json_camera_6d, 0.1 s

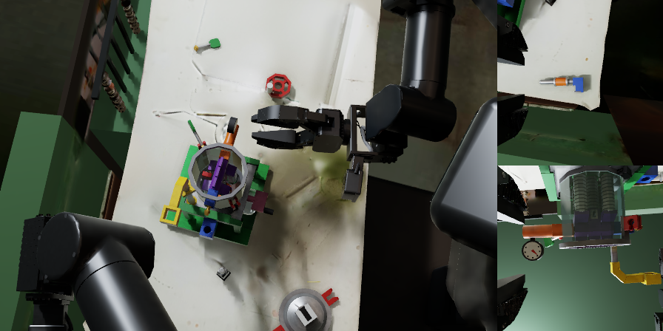R 8 -70 973, -100 -5 4, -2 -35 -94, 62. L -255 182 883, -1 29 96, -100 -1 -1, 36. Camera 1105, 0 -30 -96
{"right": {"position": [0.008, -0.070, 0.973], "rotation": [-0.060, 0.936, -0.347, -0.020, -0.349, -0.937], "gripper": 0.062}, "left": {"position": [-0.255, 0.182, 0.883], "rotation": [-0.009, 0.958, -0.286, -1.000, -0.011, -0.005], "gripper": 0.036}}

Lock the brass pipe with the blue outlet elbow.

{"right": {"position": [0.008, -0.071, 0.973], "rotation": [-0.059, 0.936, -0.347, -0.020, -0.349, -0.937], "gripper": 0.063}, "left": {"position": [-0.255, 0.190, 0.904], "rotation": [-0.002, 0.957, -0.289, -1.000, -0.002, -0.002], "gripper": 0.037}}
